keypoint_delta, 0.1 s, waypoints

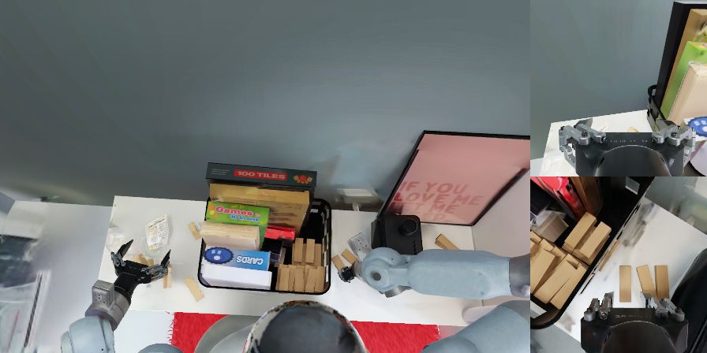R 240 1222 198, -9 98 15, 87 0 49, 44. L -298 1064 236, 22 56 80, 97 -1 -26, 104. Camera 1284, 0 93 37, 100 0 0

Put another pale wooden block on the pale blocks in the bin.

R498523503496501498504501502
